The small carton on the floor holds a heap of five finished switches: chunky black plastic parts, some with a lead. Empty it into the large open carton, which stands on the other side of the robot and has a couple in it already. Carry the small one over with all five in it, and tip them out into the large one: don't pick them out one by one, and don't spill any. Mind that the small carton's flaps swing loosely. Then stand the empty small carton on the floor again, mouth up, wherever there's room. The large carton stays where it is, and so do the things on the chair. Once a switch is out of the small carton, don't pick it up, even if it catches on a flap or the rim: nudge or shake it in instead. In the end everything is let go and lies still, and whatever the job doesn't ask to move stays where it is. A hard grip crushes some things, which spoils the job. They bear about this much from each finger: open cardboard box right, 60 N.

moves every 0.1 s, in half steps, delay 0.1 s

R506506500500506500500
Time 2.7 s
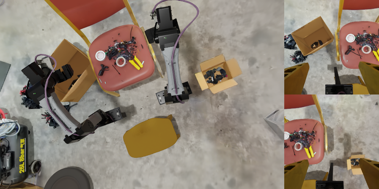C580 R487724342481587546594502535094 L360722295483586547594500534094

R512510502498510499500
R527524502498526499500
R539530504500538500500
R557544505500554500500
R569546507503564499500
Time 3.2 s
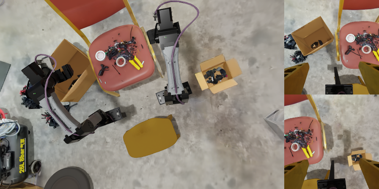C580 R489729341486589543596503527094 L360722295483586547594500534094

R575548508505570497500
R576552511505572497500
R579554510508574496500
R579556510509574497500
R580558506510574495500
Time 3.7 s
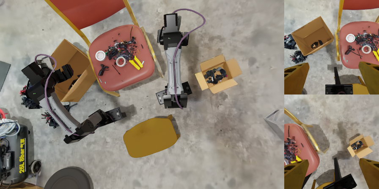C580 R504745340507592538599500483094 L360722295483586547594500534094

R580556506513574493500
R579558503513576493500
R580558499513576491500
R578562497513576491500
R579566495511576491500
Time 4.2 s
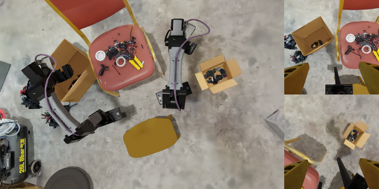C580 R518761337525592529581496442094 L360722295483586547594500534094

R578574493509576490500
R576576490510576488500
R574576485510574488500
R574576483510574486500
R574576479511574485500
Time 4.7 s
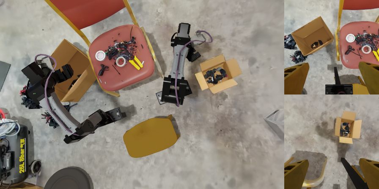C580 R531778333539591514548493412094 L360722295483586547594500534094

R570578476511574485500
R568580471511574485500
R566580470512576483500
R563584465512574483500
R560586462510574480500
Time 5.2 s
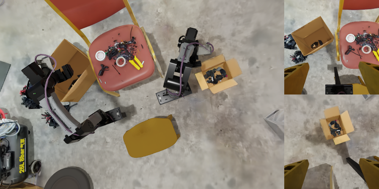C580 R542797325545589495504492400094 L360722295483586547594500534094

R557588459510574480500
R555590458510574480500
R550596455511574478500
R546600451509572478500
R541610448507572477500
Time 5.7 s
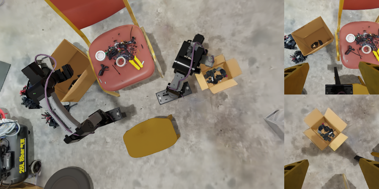C580 R550817316544586476459496409094 L360722295483586547594500534094

R541618448508572475500
R540628458508568473500
R538638466509566471500
R530638476508552473500
R524632478505542476500
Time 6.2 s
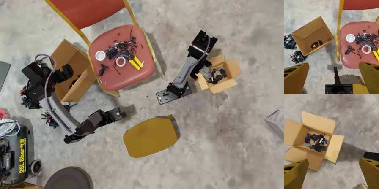C580 R555846305537583459425501434094 L360722295483586547594500534094

R517608486504526480500
R515590492500514485500
R511558493497506489500
R507538490494502492500
R503516484494500494500
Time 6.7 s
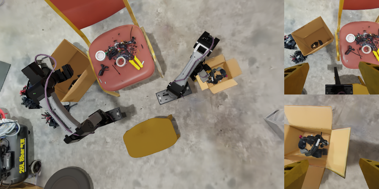C580 R557867305537583458417510446094 L360722295483586547594500534094

R502506480490500497500
R499502477489500496500
R498502474488500498500
R496500474488500498500
R496500474487500500500
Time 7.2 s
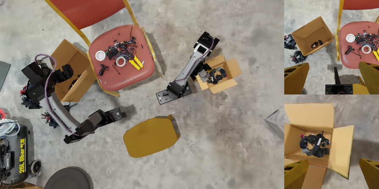C580 R558868306538583460417512446094 L360722295483586547594500534094

R495500475487500500500
R495500482491500501500
R496498486494500500500
R498498493
R497498495
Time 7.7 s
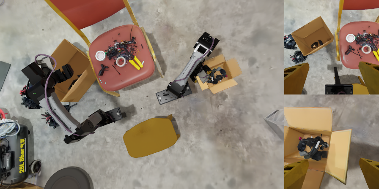C580 R557868304539581456417511445094 L360722295483586547594500534094

R497500497
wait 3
R499502497
R501504498500502500500
R505520489500506500500
R508536480500510500500
R516554476500514500500
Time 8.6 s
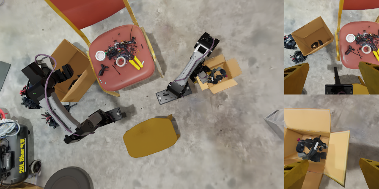C580 R557870302538580454416509446094 L360722295483586547594500534094

R522564475503516499500
R529568486505516497500
R534570492506514495500
R530568497506512495500
R524568497505510497500
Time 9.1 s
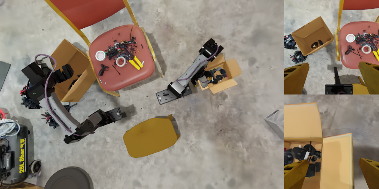C580 R560883295532580449410508457094 L360722295483586547594500534094

R512558495503506497500
R504552493
R499540496
R501532498
R505522504
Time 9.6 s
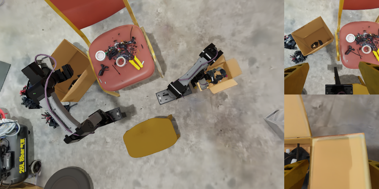C580 R560895292530580448409507460094 L360722295483586547594500534094

R510516509506500495500
R513508512506500495500
R513504512506500495500
R512502510506500495492
R512502510503500497492
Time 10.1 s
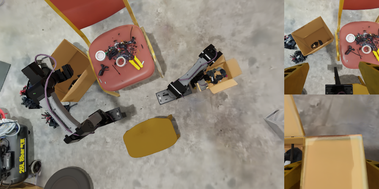C580 R560897292530580448409508460093 L360722295483586547594500534094

R512502510503500497484
R512502510503500497484
R510502509505500497484
R506504508505500497484
R506504508505500497492
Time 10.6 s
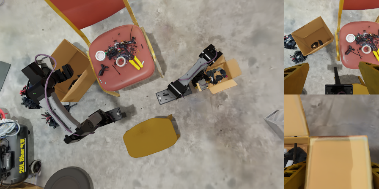C580 R561897292530580448409508459076 L360722295483586547594500534094

R506504508505500497492
R506502508505500497492
R506502508
R504502508
R505502506
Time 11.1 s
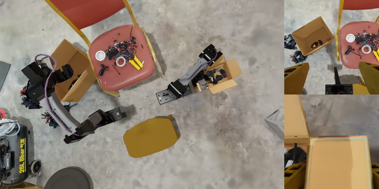C580 R561897292530580448409508459075 L360722295483586547594500534094

R505502506
R505502506
R503502505
R503502505
R505502506
R503502505
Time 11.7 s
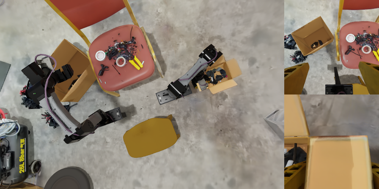C580 R561897292531580448409508459075 L360722295483586547594500534094

R503502505
R505502506
R505502506
R503490505
R503478505503502499490
R503444505
R506410508
R512362523497490503490
R522334538497480501484
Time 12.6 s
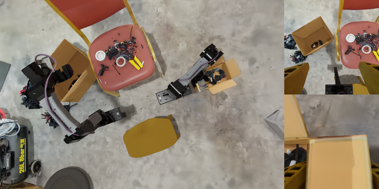C580 R559891291529582450409508460073 L360722295483586547594500534094

R529322557497466501492
R526324566497458501492
R514362557495458503492
R501398538492466506490
R494442513489478507490
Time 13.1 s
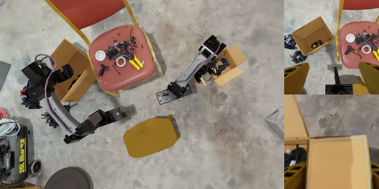C580 R563862301538584460418510444073 L360722295483586547594500534094

R487464494487488507490
R488474490488494505490
R494474494489496501490
R498474499492496500490
R500474500492496498490
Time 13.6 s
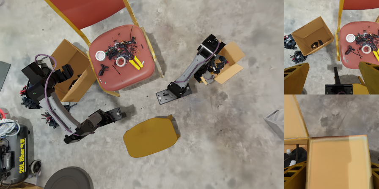C580 R562859302537584460421506439073 L360722295483586547594500534094

R502476501494498498490
R504482501495498496490
R505488497
R504494495
R502496494
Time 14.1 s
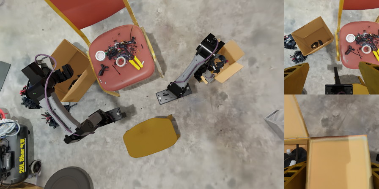C580 R562856302537584460422505438073 L360722295483586547594500534094

R503498497
hold
hold
hold
hold
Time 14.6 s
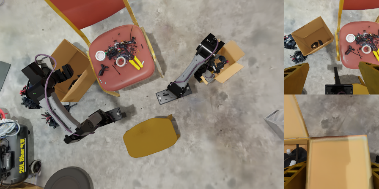C580 R562856302538583458422504438073 L360722295483586547594500534094

R498490508502496501490
R495478515502492501490
R486446538501476503490
R478420558503464505490
R464390575502448507490
R456378583501440511490
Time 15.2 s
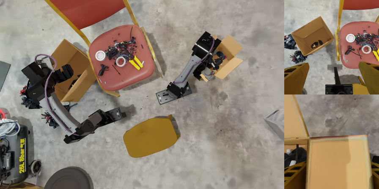C580 R560849305542583462428505431073 L360722295483586547594500534094

R444376579498434512490
R436380572498432514490
R429388562495432515490
R425392554495432515490
R421398551495430515490
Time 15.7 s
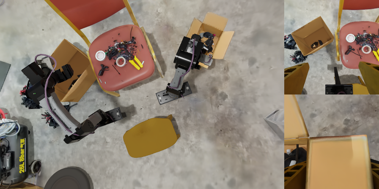C580 R552820323554583486462509408073 L360722295483586547594500534094

R418400548495430515490
R413404544496428513490
R412406542496428513490
R409408543498426512490
R409408545502426513490
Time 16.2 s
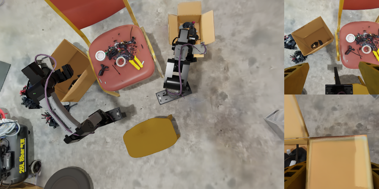C580 R536795334553584513509509401073 L360722295483586547594500534094

R405406550505426512490
R402404554509426513490
R397408550509424513490 L506500502
R394412547509424513490 L510498503
R389420541509422513490 L523496507503500499500
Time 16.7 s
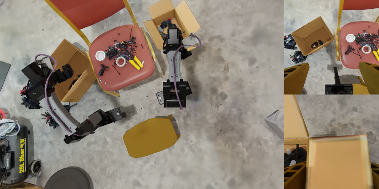C580 R520778339542584535550511414073 L360722295483586547594500534094

R383426539509422513490 L533494508
R379434538509422511490 L550490513506498500500
R374440536509422511490 L561488513509496499500
R370446535509420511490 L576486517511492499500
R368450535509420511490 L583484521513490498500
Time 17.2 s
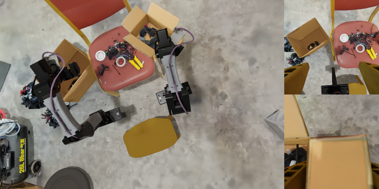C580 R502768341523584549582510444073 L370722298487586550596498529094

R364454533511420512490 L592488528513488498500
R358456532511420512490 L593492531514484496500
R354462532511420512490 L587506531516482496500
R350466533511420512490 L579518530516478496500
R353470534511424512490 L547538523513478498500
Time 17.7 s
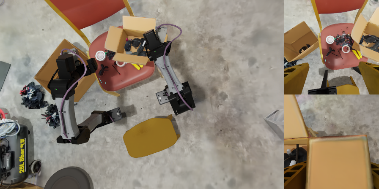C580 R482765342503585553599506485073 L394722304491583555597494525094

R356470531510426514490 L523546520513478500500
R370468529512436516490 L500544515513480500500
R380468528511442518490 L492532512515486500500
R400468526511454520490 L492514512515490500500
R415468524509464519490 L495504511512494502500
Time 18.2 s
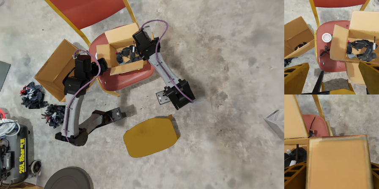C580 R466765342488585551598502520073 L400734306487583555595494531094

R430468524508474521490 L495494509510494501500
R437468522507478523490 L494494506508496502500
R440468524507482523490 L493492502508496502500
R443470522506484523490 L494494500506496502500
R444470520506484523490 L494494498505496504500
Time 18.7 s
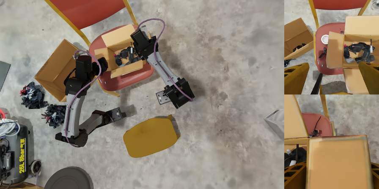C580 R463765343485585551596501527073 L400735307487581557594492532094

R444470520506484523490 L494494500503496503500
R449474518506486523490 L494496498
R459482510503488518490 L496498499
R474490504500492513490 L496498499
R484498499498494508490
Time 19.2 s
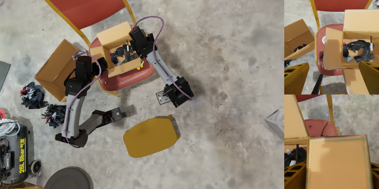C580 R457762346476582552595507532073 L399734307485580558594493533094

R492500498
hold
hold
hold
hold
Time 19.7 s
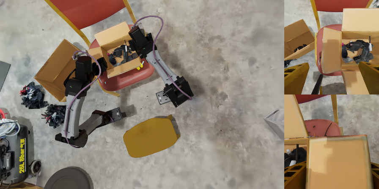C580 R455761345473582551593510534073 L399734307485580559594493533094

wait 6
L502506507501502498500
L502514513
L497532529503504497500
L493544542506508495500
L494556555506508494500
L499554565508510494500
L510556570508510494500
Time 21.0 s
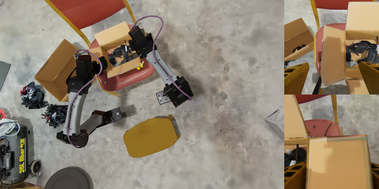C580 R455761346473582551593510534073 L397741310486580558594492534094

L514560571508508496500
L510558564508506496500
L506556556508504496500
L498550547508504496500
L494544540507504498500
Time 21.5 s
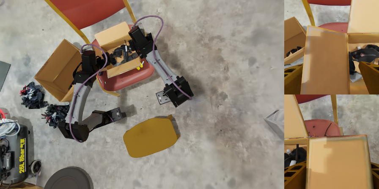C580 R455761346473582551594510534073 L397756320488580559595491531094

L492536533507504498500
L494530527507504498500
L497522522505504497500
L499516518503504497500
L502510515
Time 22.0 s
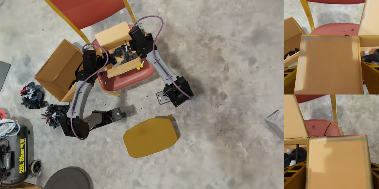C580 R456761346473582551594509533073 L395763323488579561594490531094

L501510509
L502510507501504498492
L503510505498504499492
L503508505498504499484
L501508504498502499484
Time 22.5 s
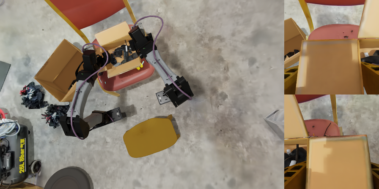C580 R456761346474582551594509533073 L395763324489578562595489530084

L501506504499502497484
L501504504501502498484
L501502503500502500484
L501502503499500502484
L500502500499500502492
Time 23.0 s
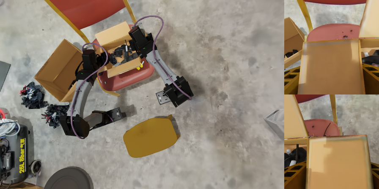C580 R456762346474582551594509533073 L395764325491578562595488529072

L500502500499500502492
L498502499499500502492
hold
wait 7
R499500497500500500522
R498498499500500500522
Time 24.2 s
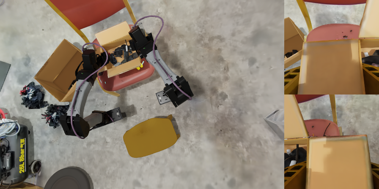C580 R456762346473582551594510533076 L395764325491578562595488529072

R503500499501500498515
R513510498500502494500 L509482505506498494490
R518516495499504491500 L511470512511498491490
R518516495499504491500 L510470514512498489490
R516516495499504491500 L509472513511498491490
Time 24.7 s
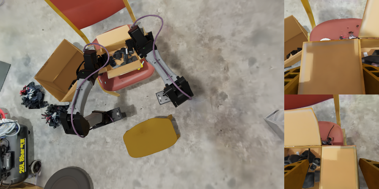C580 R453759346469580551593513535093 L394768323487581557595495530072

R514516494498502493500 L509472513511500493490
R515504492498502493500 L509472513510500495490
R511490491 L505478512509500497490
R514458488 L504486508507500498490
R517430484 L501496503
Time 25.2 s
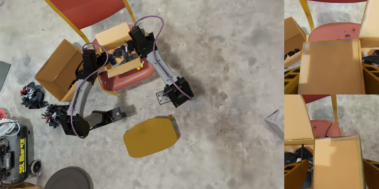C580 R455761345472581551594511533093 L394765324489579560595490531072

R521402486 L489500503
R528394484 L476500503497502501490
R539406481 L446492504494506505490
R551420482493498496500 L418484508494506506490
R559438485491498495500 L381482507491510510490
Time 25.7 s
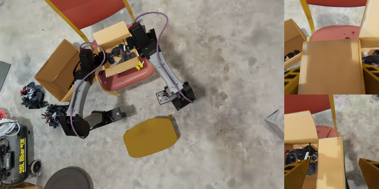C580 R460741344472579555594511533093 L390762326489578562594488531072

R556450488490494497500 L361490501487516509490
R541468488490492497500 L351504496483522507490
R529480488492492500500 L350512490482526505490
R510490488494490500500 L357516487485530502490
R500496492496492501500 L362518485490532499490
